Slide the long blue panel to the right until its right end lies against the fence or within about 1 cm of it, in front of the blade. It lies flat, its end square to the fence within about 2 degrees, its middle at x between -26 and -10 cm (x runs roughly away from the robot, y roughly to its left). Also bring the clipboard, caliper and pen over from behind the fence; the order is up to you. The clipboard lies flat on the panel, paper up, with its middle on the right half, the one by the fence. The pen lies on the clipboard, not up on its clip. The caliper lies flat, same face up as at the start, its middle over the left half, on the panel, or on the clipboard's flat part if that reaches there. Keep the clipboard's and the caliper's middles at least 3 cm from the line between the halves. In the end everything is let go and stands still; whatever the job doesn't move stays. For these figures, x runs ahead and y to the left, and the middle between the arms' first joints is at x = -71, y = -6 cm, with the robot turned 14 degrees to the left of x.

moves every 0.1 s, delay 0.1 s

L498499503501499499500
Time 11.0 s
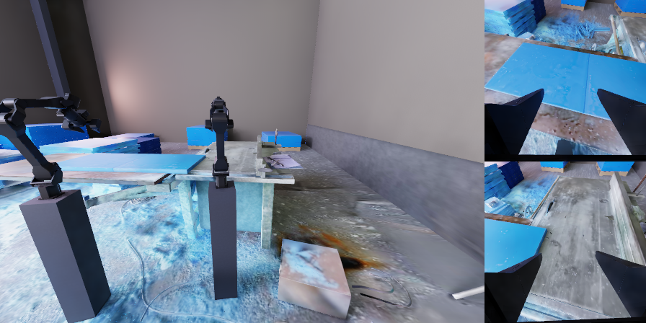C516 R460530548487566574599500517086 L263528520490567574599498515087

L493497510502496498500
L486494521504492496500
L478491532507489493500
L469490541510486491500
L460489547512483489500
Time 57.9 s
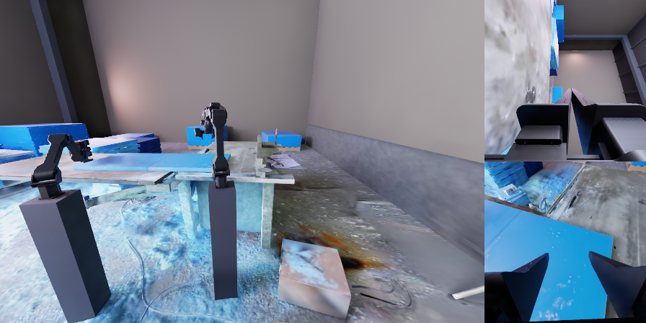C516 R435546567474570566593501536065 L188569584448500586500400500000

L500500500500500500500
L500500500500500500500
L502497504501503499500
L500500502
hold
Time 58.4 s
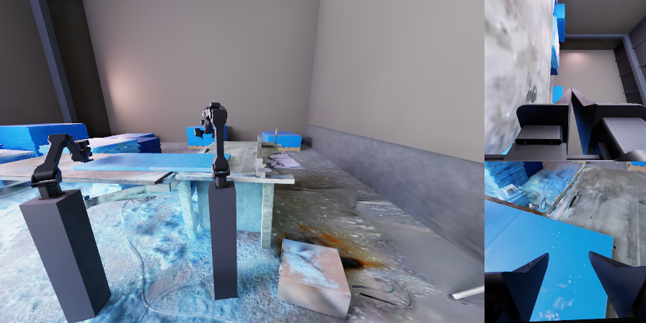C516 R435546567474570566593501536065 L188569584450500586499400500000

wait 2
L503500501
L504498501
L504499502501502500500
L505498502
L507498503
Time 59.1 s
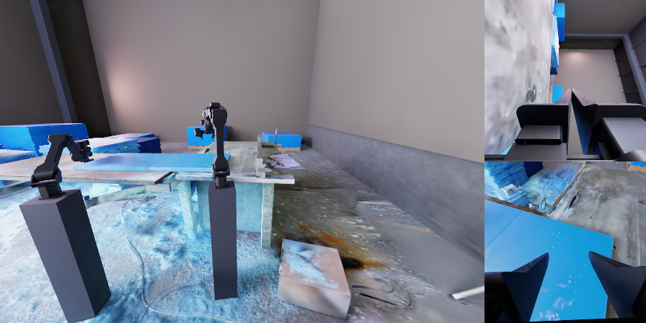C516 R435546567474570566593501536065 L188569584450500587500400499000

L507499503500502499500
L507499503
L509498503501503500500
L509498503
L509498504
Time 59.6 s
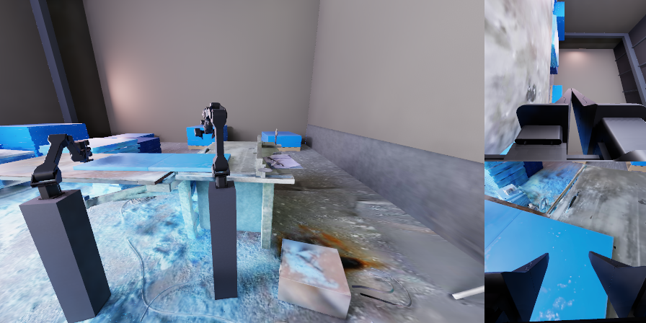C516 R435546567474570566593501536065 L188569584450499587500400499000

L509499504
L509498504
L510498504
L511499504
L512500505500503499500
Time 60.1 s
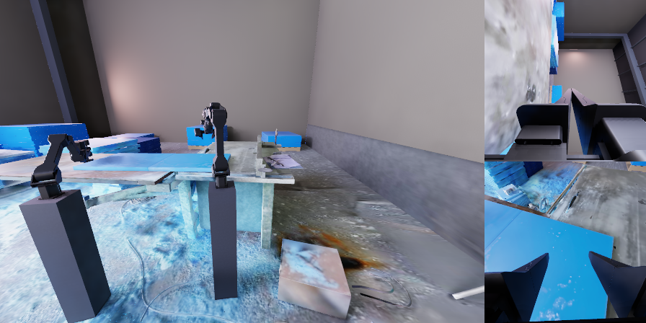C516 R435546567474570566593501536065 L188569584449499586500400499000

L512499506500504499500
L514497506500504500500
L514498506500503500500
R500498500 L515498506501503499500
L515499506501504499500
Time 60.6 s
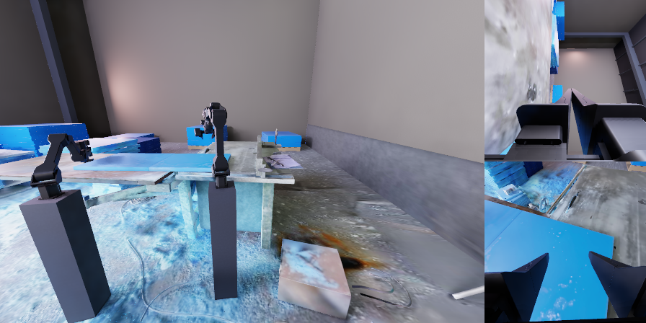C516 R435546567474570566593501536065 L189569584450500586500400500000

L515499506501504499500
L516499507500504499500
L516499506500503500500
L516499506501504499500
L517500507501504499500
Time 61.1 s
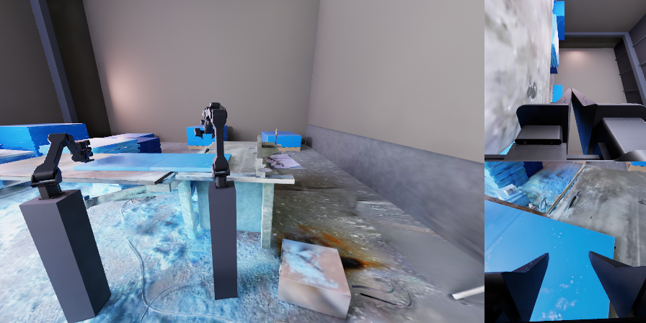C516 R435546567474570566593501536065 L191569584450500587500400500000

L516498507501504499500
L516498507500504499500
L515499506500504500500
L517498507501504500500
L515499506501503499500
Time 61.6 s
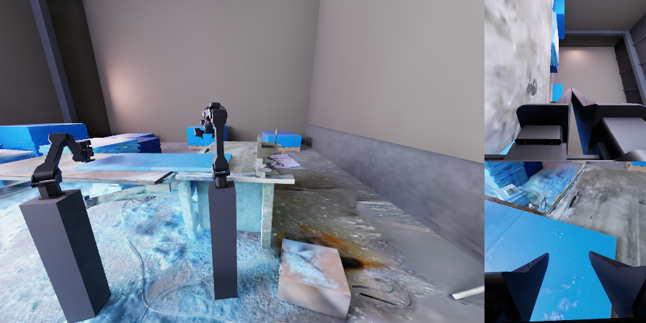C516 R435546567474570566593501536065 L192569584452499588501400500000

L515498506501503499500
L517498507501504499500
L517499506500504499500
L516499506500504499500
L516499506501504500500
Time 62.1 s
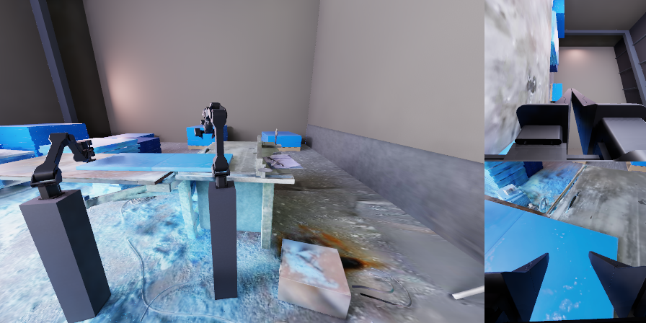C516 R435546567474570566593501536065 L194569584452500588500400500000

L515499506501504499500
L516499506501504499500
L516500506500504499500
L517499506500504499500
L517498507500504499500
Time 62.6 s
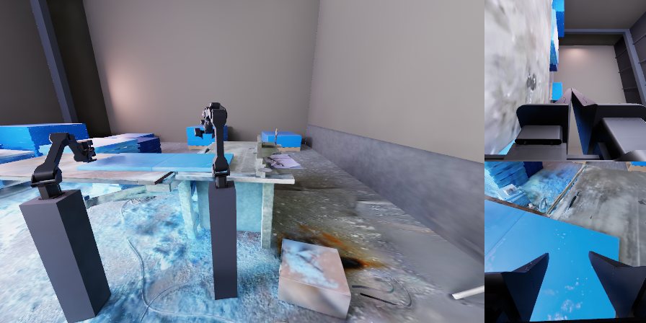C516 R435546567474570566593501536065 L196569585453500588500400500000

L516500506500504500500
L515498506501504500500
L516499506501503499500
L516500506501503499500
L517499506501504499500
